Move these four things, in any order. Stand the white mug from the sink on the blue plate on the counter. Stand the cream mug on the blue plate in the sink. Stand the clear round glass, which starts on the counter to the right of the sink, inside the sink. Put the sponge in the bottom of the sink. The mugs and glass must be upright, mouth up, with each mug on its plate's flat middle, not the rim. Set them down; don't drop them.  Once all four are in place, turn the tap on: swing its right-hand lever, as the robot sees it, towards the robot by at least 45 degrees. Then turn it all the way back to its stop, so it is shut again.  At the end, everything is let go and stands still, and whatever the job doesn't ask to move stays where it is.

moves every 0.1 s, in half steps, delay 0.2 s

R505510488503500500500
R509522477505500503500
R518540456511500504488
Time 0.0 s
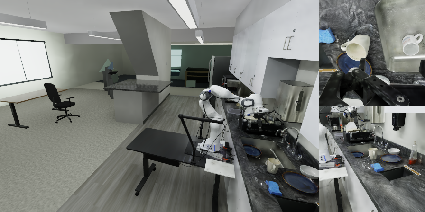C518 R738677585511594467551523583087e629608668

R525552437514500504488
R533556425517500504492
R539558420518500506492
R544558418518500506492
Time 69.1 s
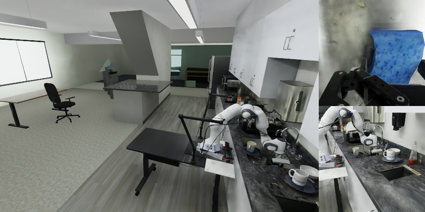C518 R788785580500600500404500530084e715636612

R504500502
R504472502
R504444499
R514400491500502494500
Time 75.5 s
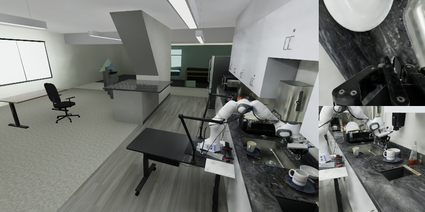C518 R822728557535593489438532572014e704623616

R468502546525558489490
R472502547525560486490
R475502550525560486490
R477500551525560486490
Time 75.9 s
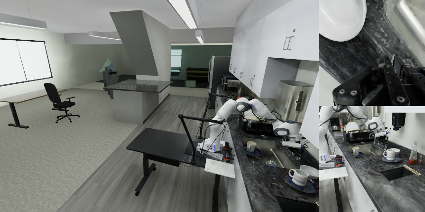C518 R818728561533594489459525587013e703620620

R481500552522558486490
R486500551522556486490
R489500546521552488490
R494500539518544487490
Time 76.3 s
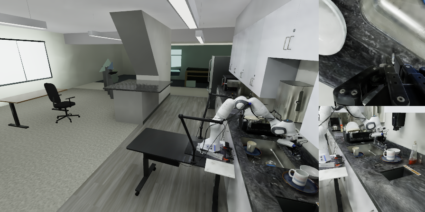C518 R816729567533594489483517597011e702617624

R496500532515538487490
R498500528514534488491
R499500527514534488491
R499500527514532488491
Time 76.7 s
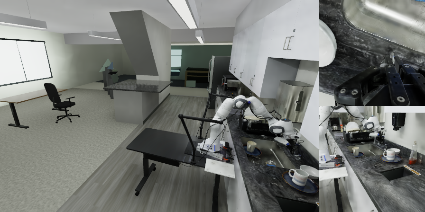C518 R815729571533594489500512599009e701616627

R499500524512530490491
R499500517509522489492
R498500510508516491492
R500500506505510490493
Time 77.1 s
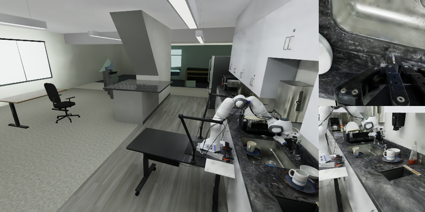C518 R815729575533594489512507599007e701615628

R498500504504510492493
R498500504504508492493
R498500504504508492493
R498500504504508492493
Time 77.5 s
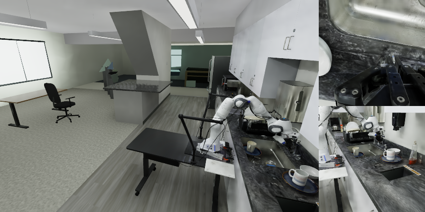C518 R815729575533594489513507599007e701615629

R498500504504508492493
R498500504504508492493
R498500504504508492493
R498500504504508492493
R498500504504508492493
R498500504504508492493
R499500496501500492493
R497500487498490494493
R498500476492476496493
R498500467487464498493
R500500460486456499492
R504500455484452500492
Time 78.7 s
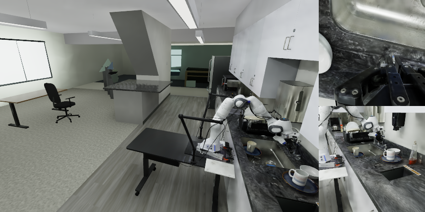C518 R815729573534594489505510599008e701615628

R507500452483448501491
R510500453483448501491
R512500453481448503490
R515500456481446503490
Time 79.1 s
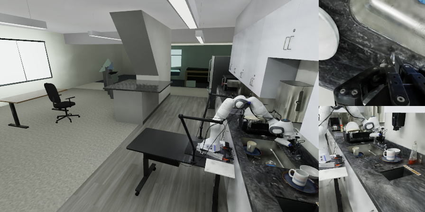C518 R816729568535593489481519596010e702617625

R518500459483446504490
R520500459483446504490
R523500462484446506490
R523500465484448506490
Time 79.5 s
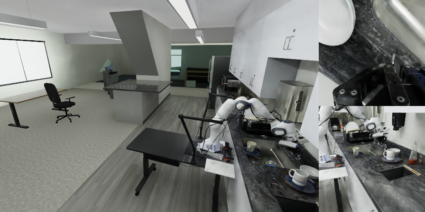C518 R818728562536593488458527586013e703619621

R518500475488460505490
R517500480491468502490
R517502483493474501490
R515502484493476501490
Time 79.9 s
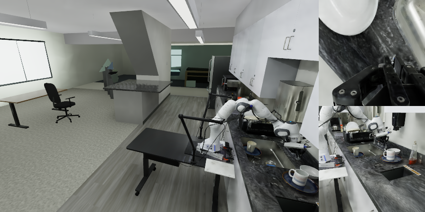C518 R821728558535593489441532574014e704622617

R517502483494478502490
R518502484496478501490
R520502483496478501490
R517502486499484498490
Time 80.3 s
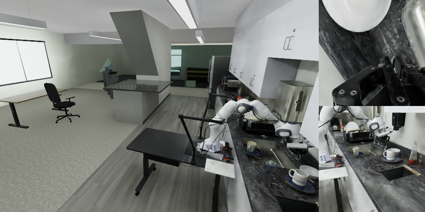C518 R823728556535593488433533566014e705624616

R514502488500490497490
R511502491500494497490
R509502492
R509502492
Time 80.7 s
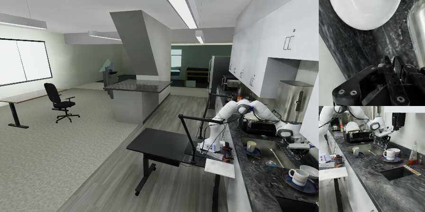C518 R824728555534593489429533562014e706625615

R508502494
R508502494
R508502494
R508502494
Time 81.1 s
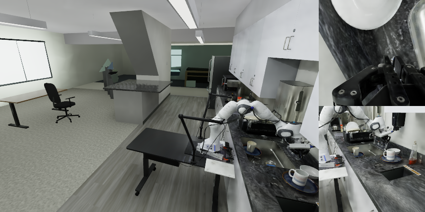C518 R824728555534593489428534561014e705625614

R508502494
R508502494
R508502494
R508502494
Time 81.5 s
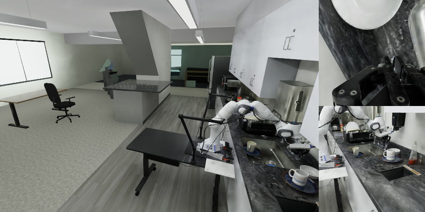C518 R824728555535593490428534561014e705625614

R508502494
R508502494500500497530
R508502494500500497530
R508502494500500497529
R504498499500500497519
R501494507502500499509
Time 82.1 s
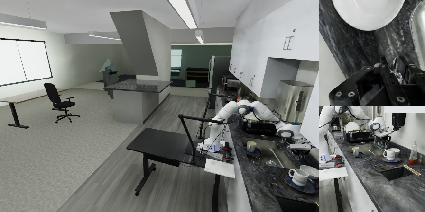C518 R824729553535593489428534561035e706626613

R499490511
R498490513
R495492510
R492494506
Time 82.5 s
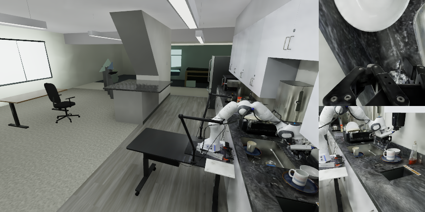C518 R826729553536593489428535561044e706627613

R491496505
R491496505
R491498505
R479476510
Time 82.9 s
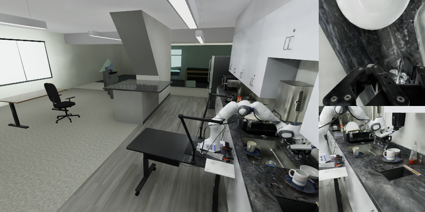C518 R826729553536593489429535561044e706626613

R468454514
R447416521500500500519
R431380524500500500519
R427374525500498500532
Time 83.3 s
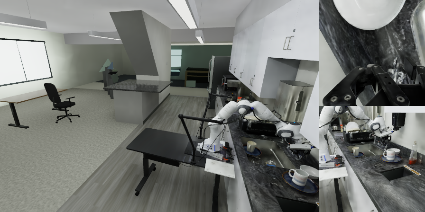C518 R823726554536593490429534562047e703623615

R425390529501498502522
R443436525500498503513
R461476520
R480504514
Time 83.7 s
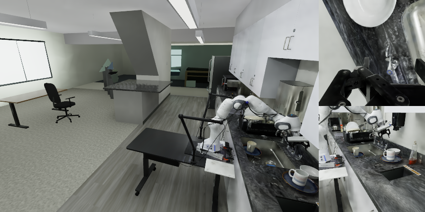C518 R815707556537592489429536561080e695615620

R492514509
R497512503
R500506500
R502504499
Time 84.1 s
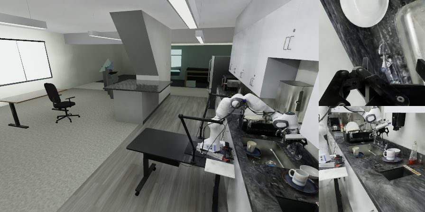C518 R812707558536593489429535561080e692612623

hold
R504502499
R504502499
R504502499
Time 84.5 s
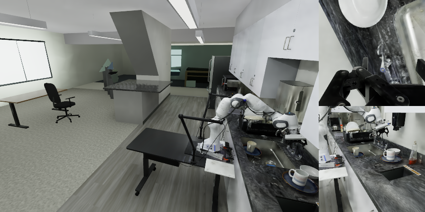C518 R812707558536593490429534561080e692612623

R504502499
R504502499
R504500499
R504500499
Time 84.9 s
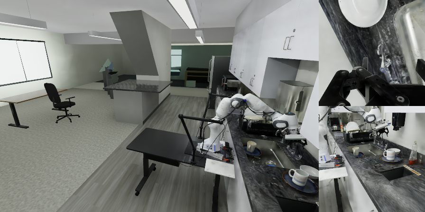C518 R812708558536593490428534561080e692612623

R503500497
R503498497
R503498497
R503498497
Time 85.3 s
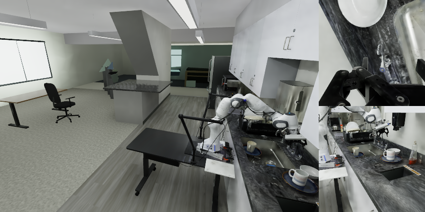C518 R812708558536593490428534561080e692612623

R503498497
R503498497
R503498497
hold
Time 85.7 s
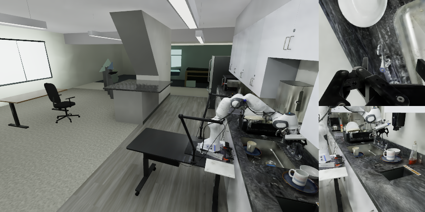C518 R812708558536593490428534561080e692612623

done
